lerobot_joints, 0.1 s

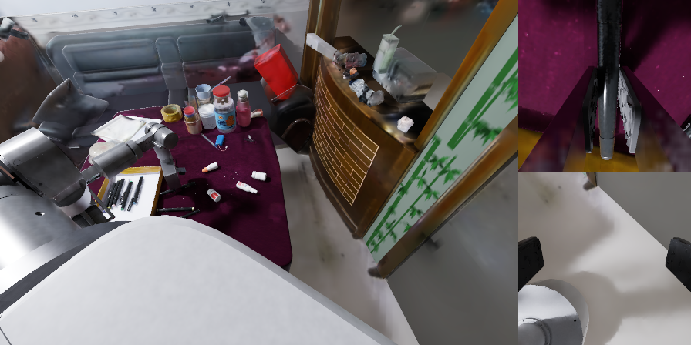R joints 90 -81 -85 -108 10 83 -1, 361 -370 52, 43 1 -90, -2 -100 -1, 94. L joints -90 -53 94 -90 -37 87 28, 382 698 29, 0 0 -100, -52 -85 0, 13. Torso joints 343. Base. Head 34 49. Camera 50 36 870, 54 38 -75, 57 -82 -1
{"right_j1.pos": 89.9, "right_j2.pos": -81.2, "right_j3.pos": -85.2, "right_j4.pos": -107.9, "right_j5.pos": 10.4, "right_j6.pos": 82.7, "right_j7.pos": -0.6, "right_grip.pos": 100, "left_j1.pos": -90.2, "left_j2.pos": -53.1, "left_j3.pos": 94.4, "left_j4.pos": -89.8, "left_j5.pos": -36.6, "left_j6.pos": 87.4, "left_j7.pos": 27.9, "left_grip.pos": 14, "t1.pos": 343.0, "forward.pos": 0.0, "left.pos": 0.0, "turn_left.pos": 0.0, "pan.pos": 34.4, "tilt.pos": 48.6}

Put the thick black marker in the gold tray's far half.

{"right_j1.pos": 89.9, "right_j2.pos": -81.2, "right_j3.pos": -85.2, "right_j4.pos": -107.9, "right_j5.pos": 10.4, "right_j6.pos": 82.7, "right_j7.pos": -0.6, "right_grip.pos": 100, "left_j1.pos": -90.2, "left_j2.pos": -52.4, "left_j3.pos": 93.8, "left_j4.pos": -91.5, "left_j5.pos": -37.3, "left_j6.pos": 89.1, "left_j7.pos": 27.3, "left_grip.pos": 5, "t1.pos": 343.0, "forward.pos": 0.0, "left.pos": 0.0, "turn_left.pos": 0.0, "pan.pos": 34.4, "tilt.pos": 48.6}
